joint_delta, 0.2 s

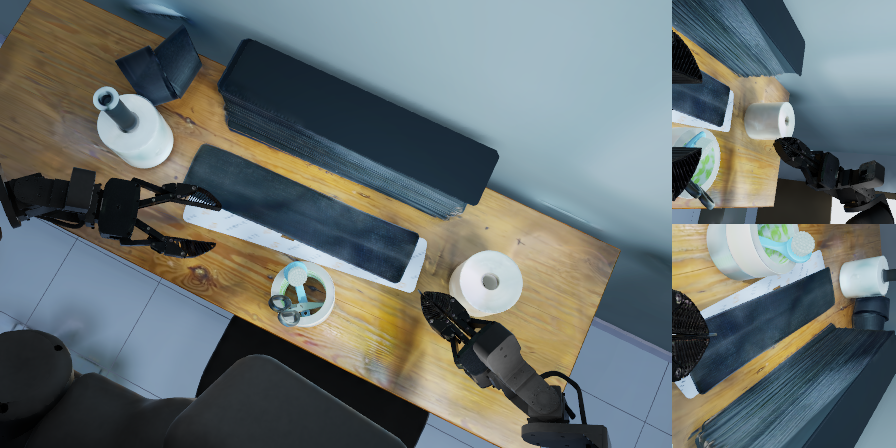R joints 29 -35 6 -129 0 20 47, 291 -94 134, 32 77 -56, 93 -36 4, 0. L joints 120 83 60 -107 43 -46 -28, 238 250 217, 32 -89 -34, -94 -34 0, 50. Camera 161 6 1133, 17 9 -98, 44 -90 0

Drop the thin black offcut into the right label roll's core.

R525519436562420370529499
